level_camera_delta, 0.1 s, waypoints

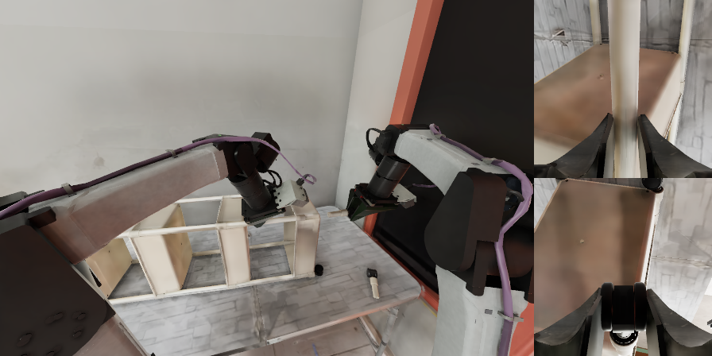R 248 311 436, -16 97 20, 12 22 -97, 26. L -31 295 394, 30 86 41, 11 39 -91, 15. Camera 557, -1 39 92, 100 3 0

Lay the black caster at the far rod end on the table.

R503500502502498501474 L497500499501498501485
